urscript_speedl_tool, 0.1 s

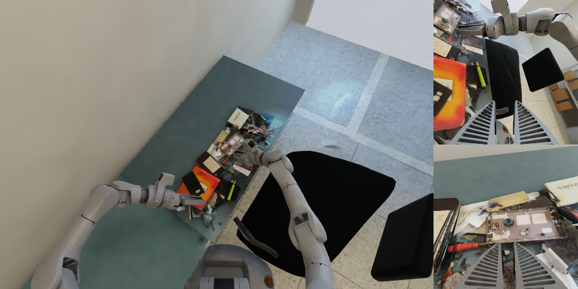R 91 1254 662, -46 73 50, 73 0 68, 19. L -84 1094 353, 83 55 10, 51 -67 -54, 31. Camera 1279, -1 87 50, 100 1 0

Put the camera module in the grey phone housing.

speedl(in_tool([0.000, 0.000, 0.000, -0.01, -0.03, 0.01]), a=5) # right
rq_move(213) # right
speedl(in_tool([0.000, 0.000, 0.000, 0.00, 0.00, 0.00]), a=5) # left
rq_move(188) # left
